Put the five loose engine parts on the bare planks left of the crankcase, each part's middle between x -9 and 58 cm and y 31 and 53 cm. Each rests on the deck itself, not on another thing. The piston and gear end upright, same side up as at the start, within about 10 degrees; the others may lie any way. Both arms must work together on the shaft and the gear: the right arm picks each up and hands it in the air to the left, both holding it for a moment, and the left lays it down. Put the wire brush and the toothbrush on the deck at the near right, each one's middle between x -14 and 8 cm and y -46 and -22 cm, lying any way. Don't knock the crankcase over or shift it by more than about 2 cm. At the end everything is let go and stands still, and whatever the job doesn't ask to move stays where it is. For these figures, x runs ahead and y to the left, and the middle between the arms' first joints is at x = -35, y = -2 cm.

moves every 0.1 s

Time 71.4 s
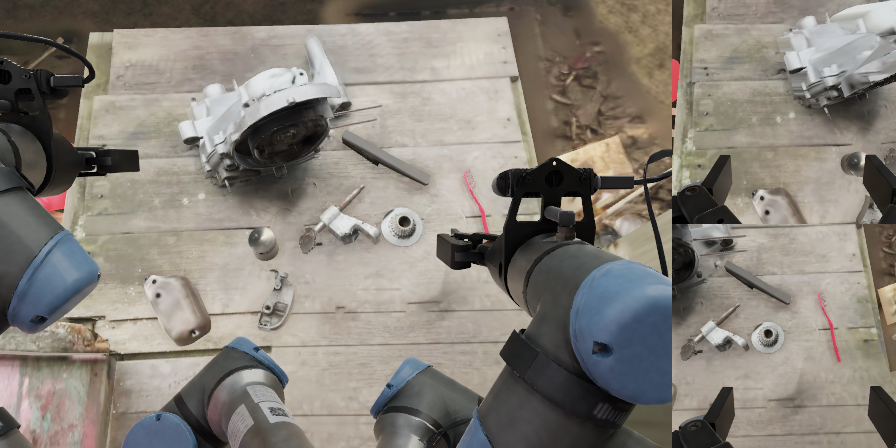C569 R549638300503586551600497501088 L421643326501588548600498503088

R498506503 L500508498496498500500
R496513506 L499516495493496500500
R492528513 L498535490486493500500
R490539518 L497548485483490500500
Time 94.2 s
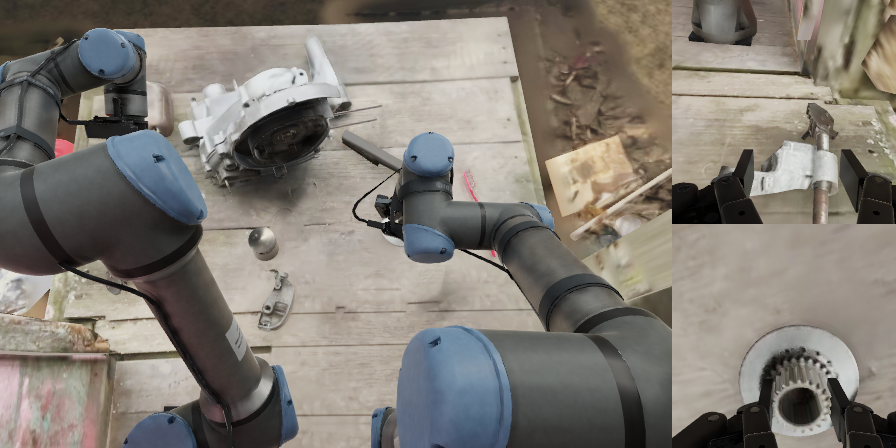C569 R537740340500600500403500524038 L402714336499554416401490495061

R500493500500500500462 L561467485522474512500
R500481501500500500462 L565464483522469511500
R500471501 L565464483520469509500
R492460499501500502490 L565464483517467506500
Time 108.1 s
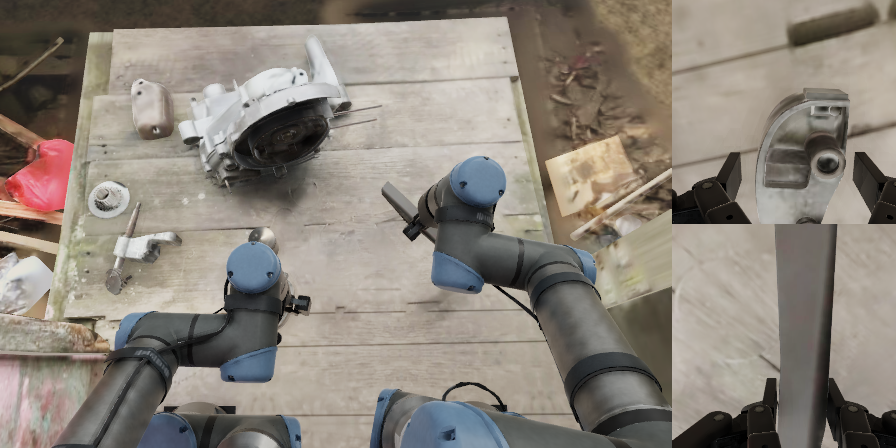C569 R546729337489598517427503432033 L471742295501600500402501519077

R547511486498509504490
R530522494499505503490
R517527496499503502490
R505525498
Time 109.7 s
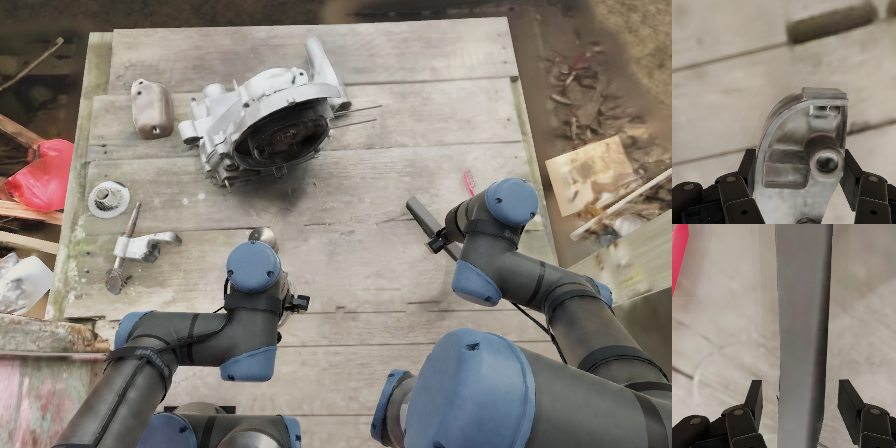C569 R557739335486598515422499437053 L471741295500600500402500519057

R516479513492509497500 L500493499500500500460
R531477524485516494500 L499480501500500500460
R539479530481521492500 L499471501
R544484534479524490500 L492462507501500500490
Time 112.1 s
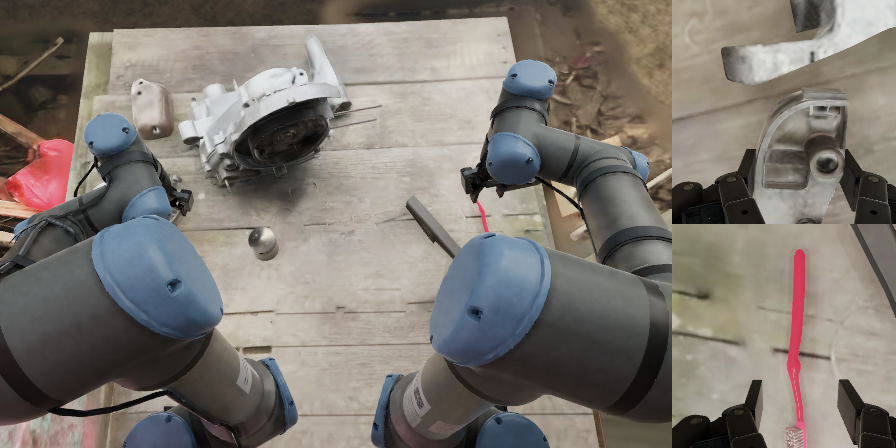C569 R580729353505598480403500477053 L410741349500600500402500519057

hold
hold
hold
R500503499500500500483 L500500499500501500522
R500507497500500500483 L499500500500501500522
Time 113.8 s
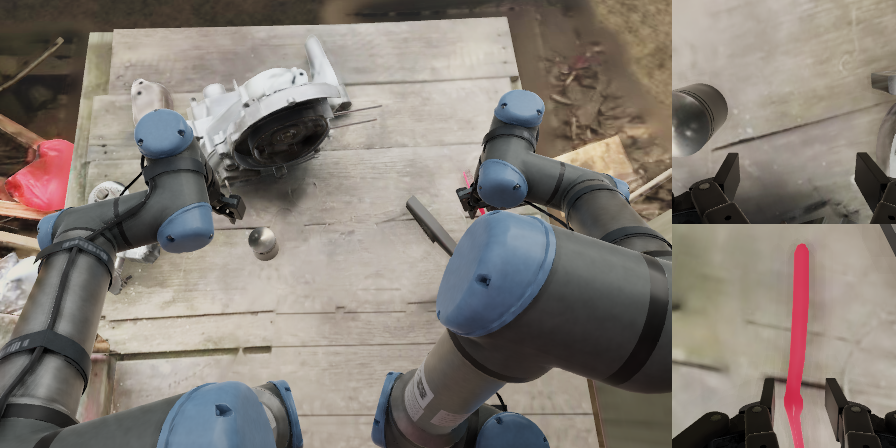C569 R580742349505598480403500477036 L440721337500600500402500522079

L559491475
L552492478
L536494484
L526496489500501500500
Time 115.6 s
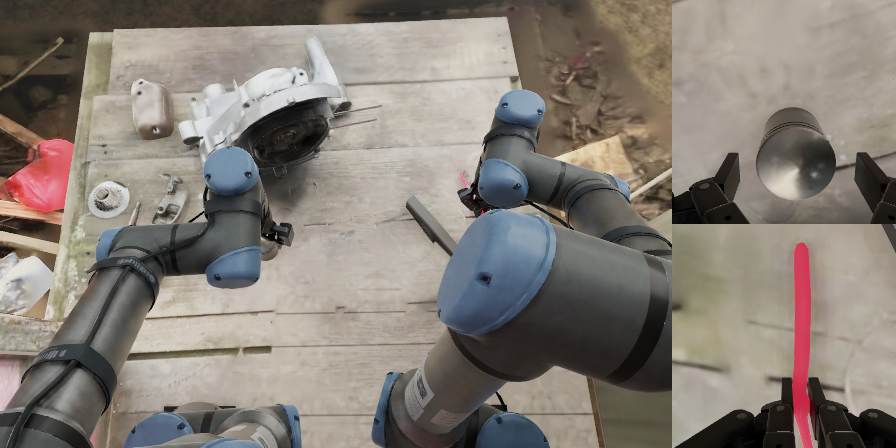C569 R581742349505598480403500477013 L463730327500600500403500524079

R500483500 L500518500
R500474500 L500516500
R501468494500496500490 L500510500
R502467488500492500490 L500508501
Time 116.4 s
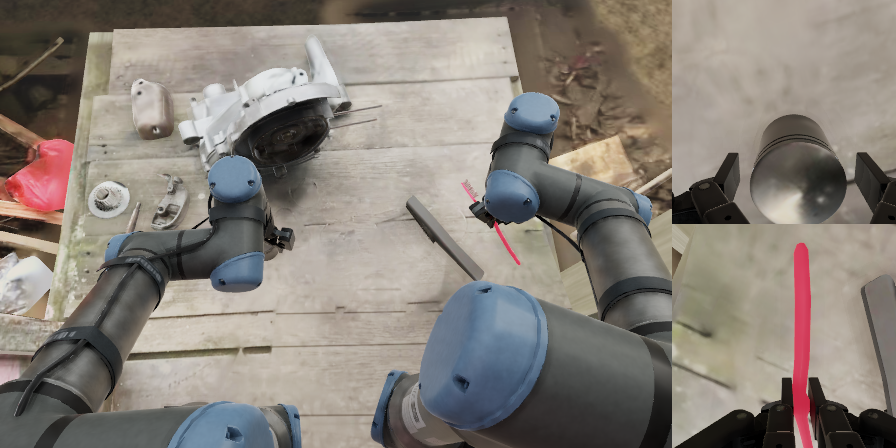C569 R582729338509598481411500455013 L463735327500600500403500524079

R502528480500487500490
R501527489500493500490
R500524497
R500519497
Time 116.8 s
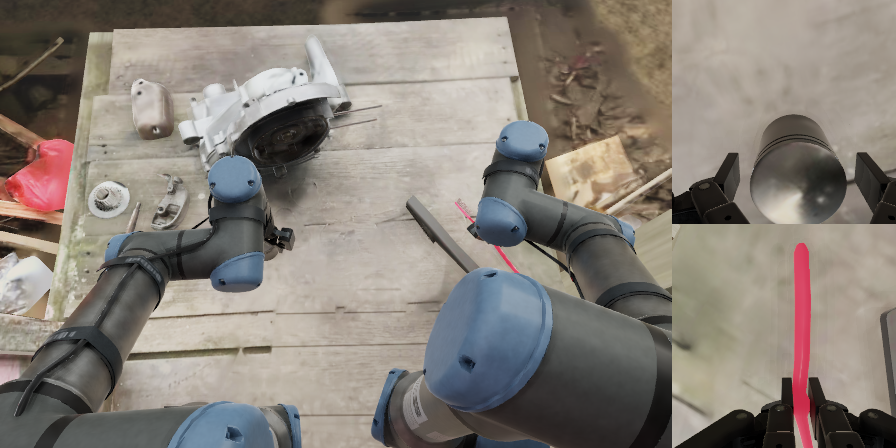C569 R583739333511598483417500445013 L463735327500600500403500524079

R499511499
R500507499
R500503499
R499502499
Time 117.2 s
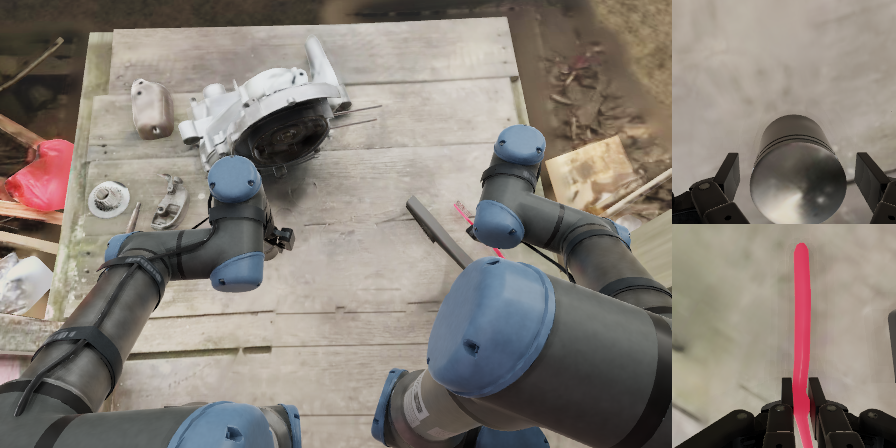C569 R583742333511598483417500445013 L463735327500600500403500524079

hold
hold
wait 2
R499501499500500500540 L500500500500500500460
R500500499500500500540 L500500500500500500460
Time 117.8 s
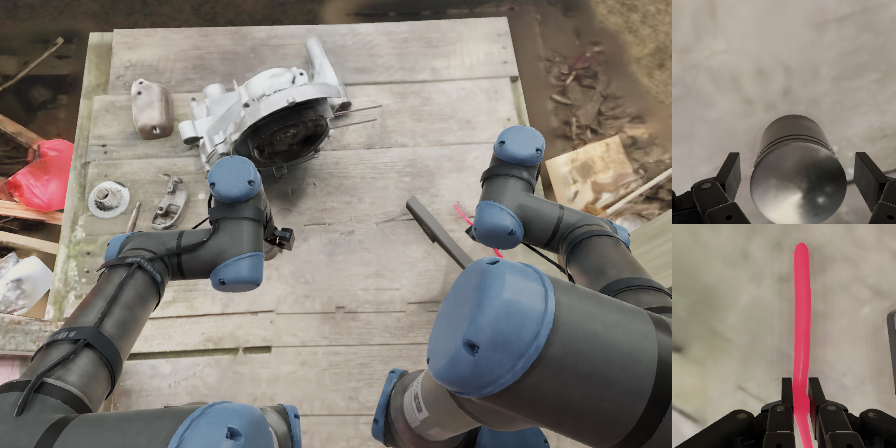C569 R583742333511598482417500445018 L463735327500600500403500524070

R500495500500500500540 L500500500500500500460
R500490500500500500540 L500500500500500500460
R500475501500500500540 L500496500500500500460
R500464501501500500527 L500493500500500500460
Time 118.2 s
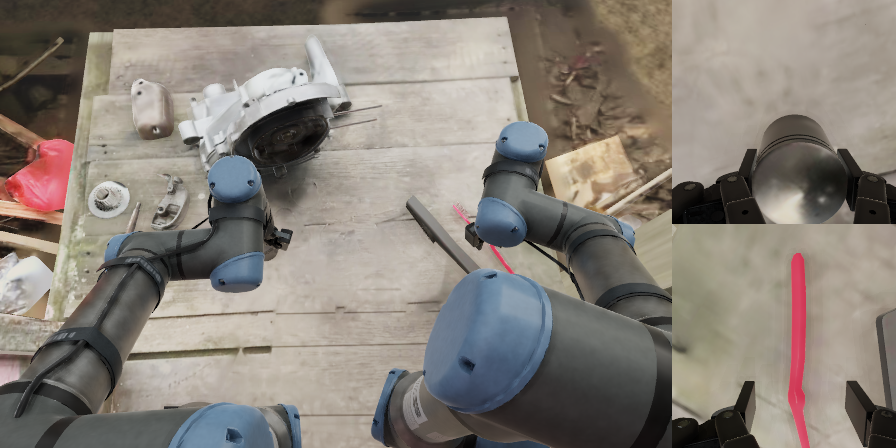C569 R583739332511598482417499445062 L463735327500600500403500524056

R501454501501500500514 L500481501500500500460
R501454501 L500472502
R501462501 L493463507
R501472501 L485462510
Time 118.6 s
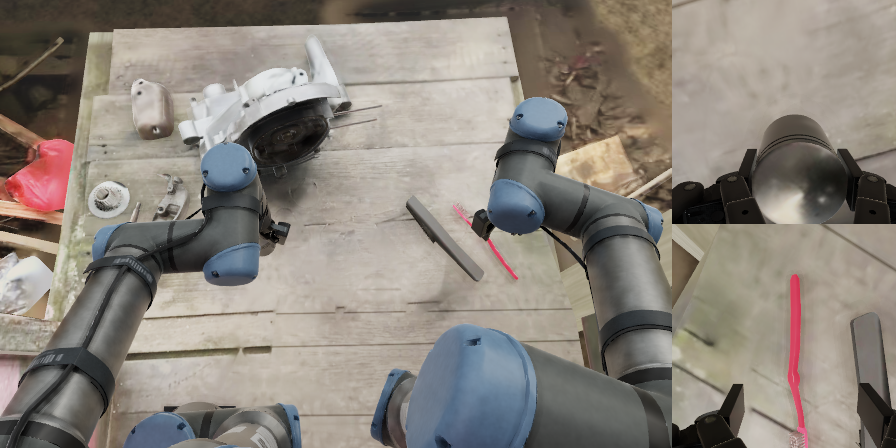C569 R583723333511598482417499445076 L462727327500600499403500524056

R501486500 L468467519
R501493501 L457473524501501501490
L442483532
L436488535501501502490
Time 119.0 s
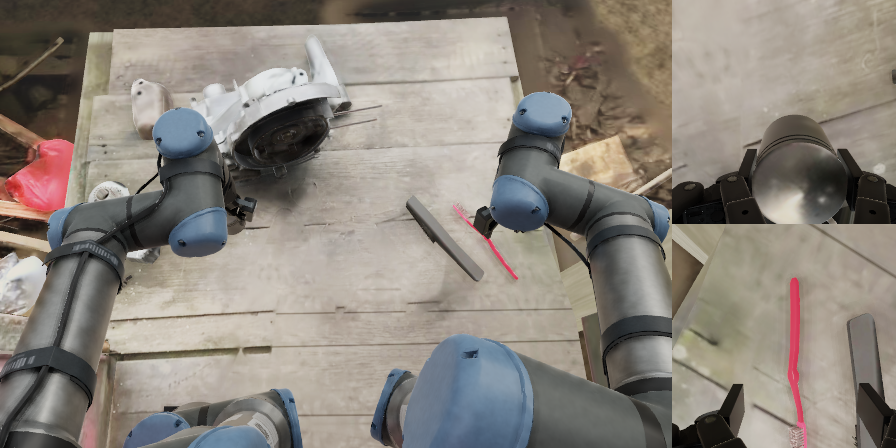C569 R583720333511598482417499445076 L444716336499600500403499525056

L432493539
L433493540501501501490
L435496544
L438498546
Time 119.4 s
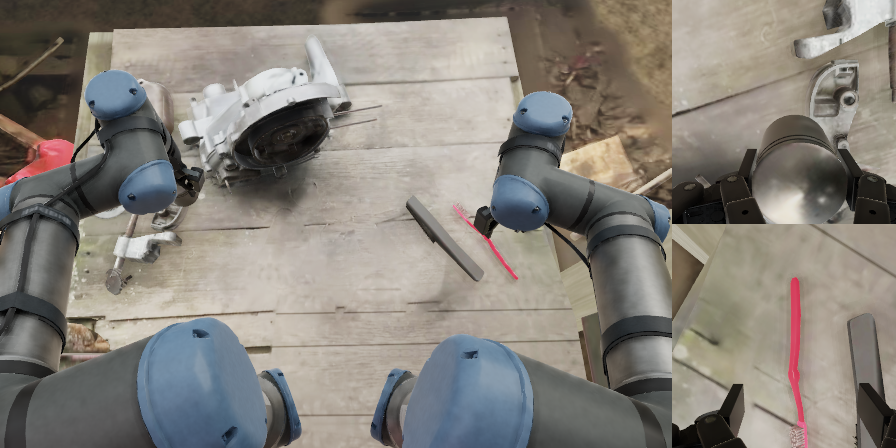C569 R583719333511598483417500445076 L420714351498600501404498526056

L443502551500499499490
L445504553
L454511549499499499490
L460516542498499499490
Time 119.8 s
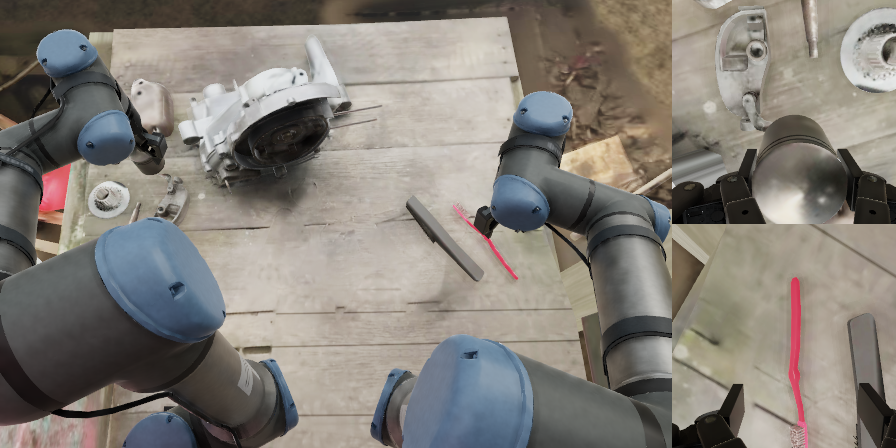C569 R583719333511598483417500445076 L401716369499600501403499525056

L474527529
L481533520
L492536509
L496535503
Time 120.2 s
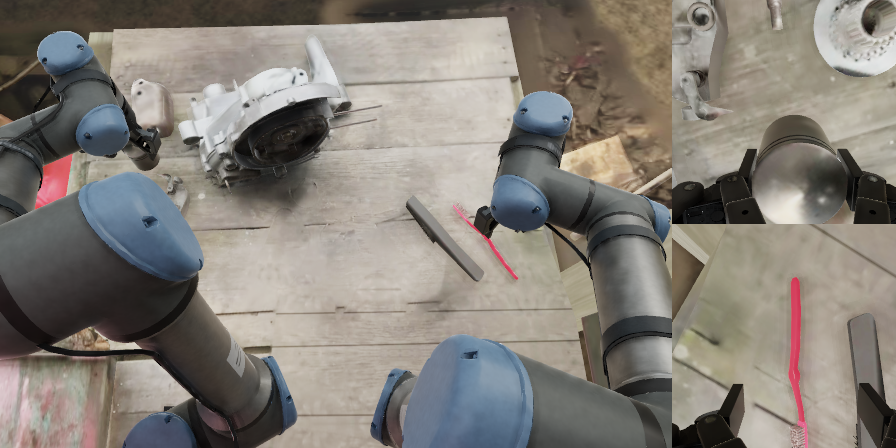C569 R583719333511598483417500445076 L394728376500600499403500524056

L500528500
L500522500
L500512501
L500508500
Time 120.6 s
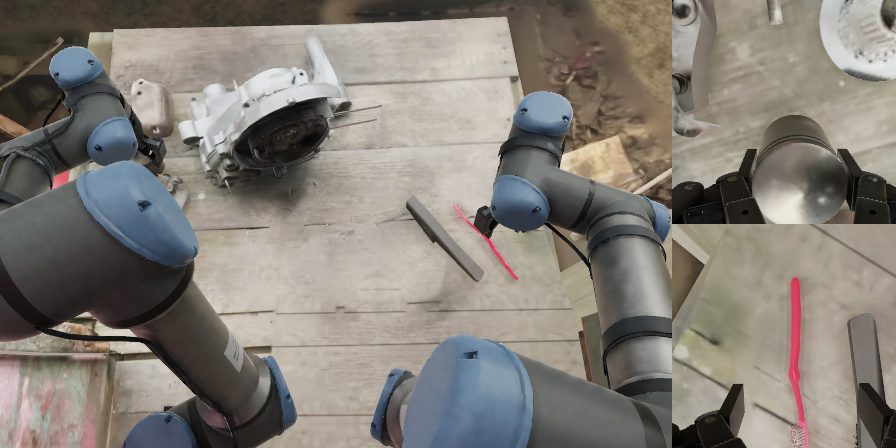C569 R583719333511598483417500445076 L394735376500600499403500524056

L500503500
L500502500
hold
hold
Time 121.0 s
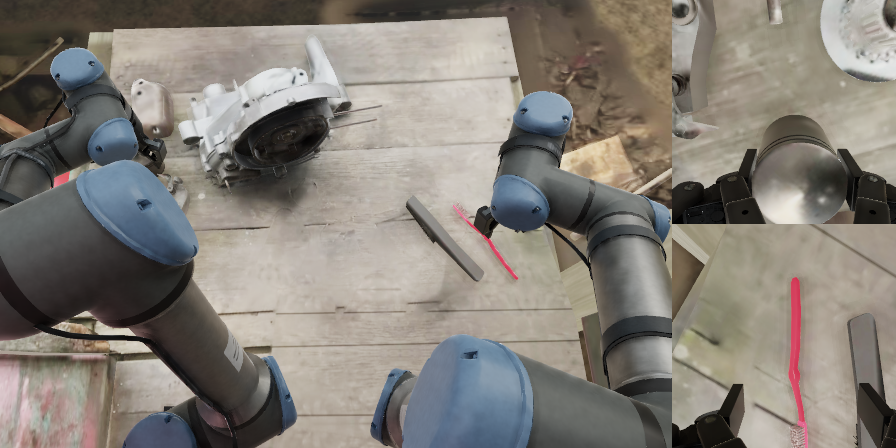C569 R583719333511598483417500445076 L394735376500600499403500524056

L500500501500500500532
L500500500500500500532
L500496500500500500532
L500492500500500500524
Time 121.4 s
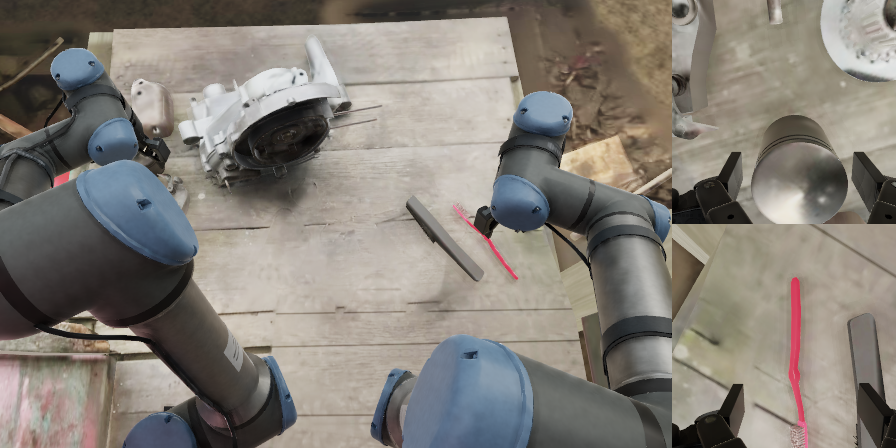C569 R583719333511598483417500445076 L394735375500600499403500524075

L500481501500500500512
L499472501
L499459501
L499453501
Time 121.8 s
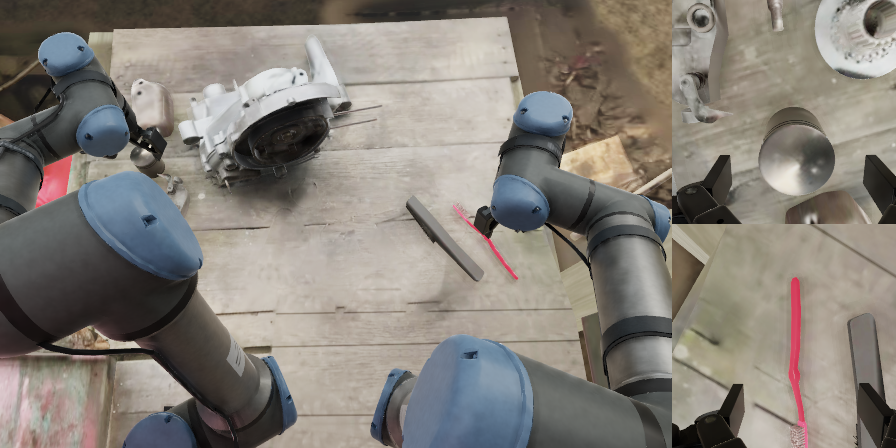C569 R583719333511598483417500445076 L394725375500600499403500524088

L499452501
L499457500
L500467500
L500475501
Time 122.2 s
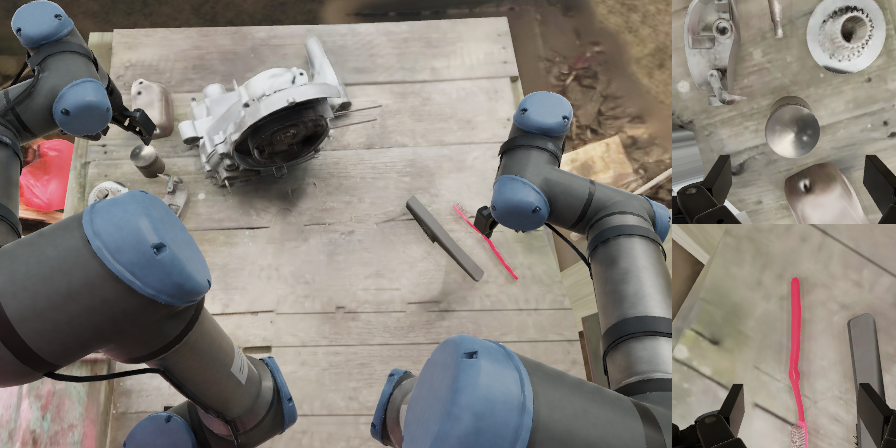C569 R583719333511598483417500445076 L394711376500600499403500524088

L500487501
L500494501
hold
hold
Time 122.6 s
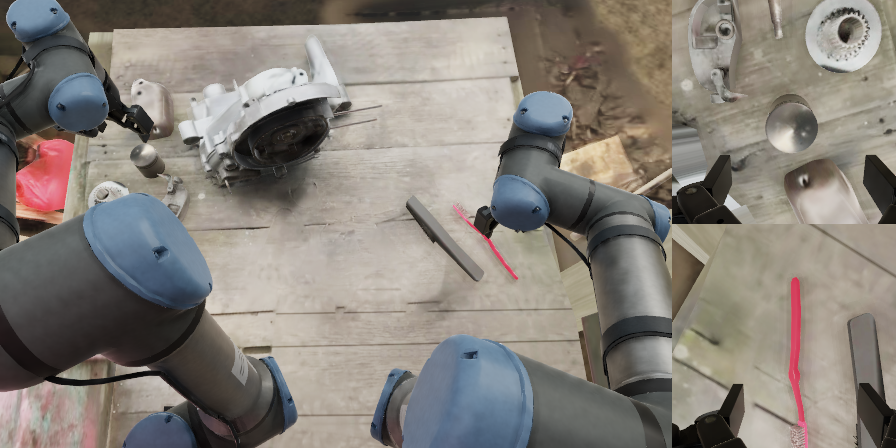C569 R583719333511598483417500445076 L394709376500600499403500524088

hold
hold
hold
hold
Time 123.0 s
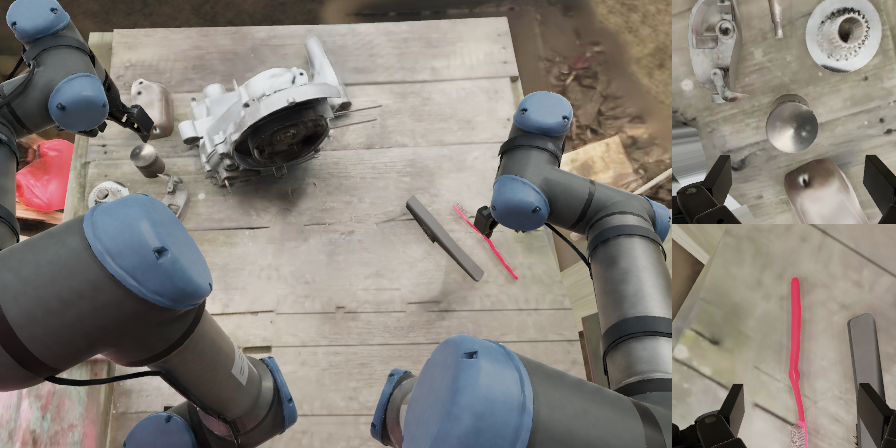C569 R583719333511598483417500445076 L394709376500600499403500524088

hold
hold
hold
hold
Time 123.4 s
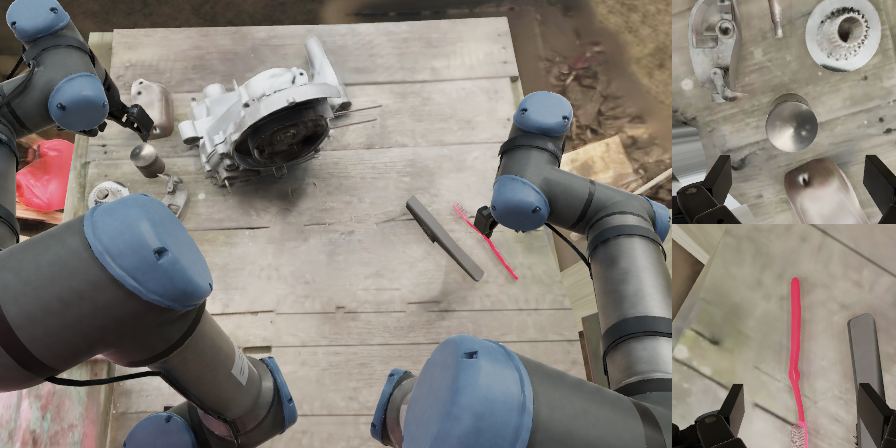C569 R583719333511598483417500445076 L394708376500600499403500524088

hold
hold
hold
hold
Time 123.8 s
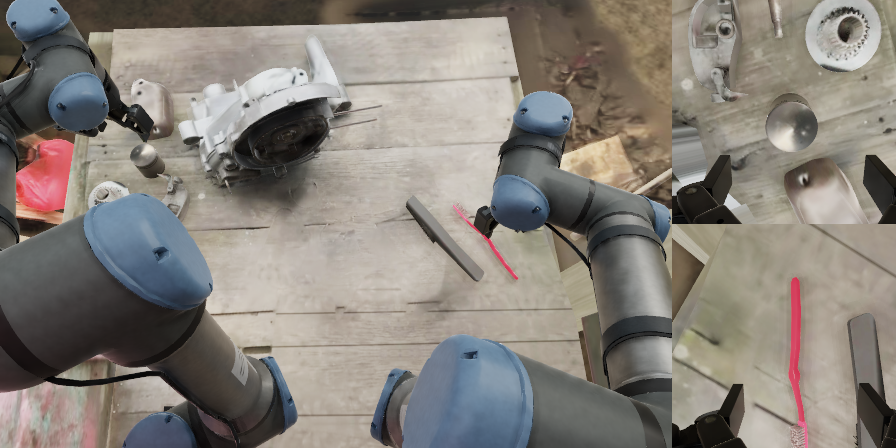C569 R583719333511598483417500445076 L394708376500600499403500524088

done
